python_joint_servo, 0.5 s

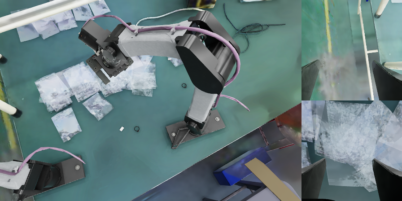R joints 40 97 65 -34 7 14, 278 -38 71, 38 17 -91, 42 -91 1, 78. L joints 60 94 106 -64 46 44, 276 534 320, 84 2 -54, 1 -100 -2, 87. Camera -113 -37 709, 36 -14 -92, -33 -94 1
right.servo_j([0.704, 1.689, 1.129, -0.600, 0.124, 0.248])
right.gripper.move(0.078)
left.servo_j([1.055, 1.636, 1.857, -1.123, 0.808, 0.763])
left.gripper.move(0.087)

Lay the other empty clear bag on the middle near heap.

right.servo_j([0.662, 1.758, 1.188, -0.545, 0.123, 0.240])
right.gripper.move(0.072)
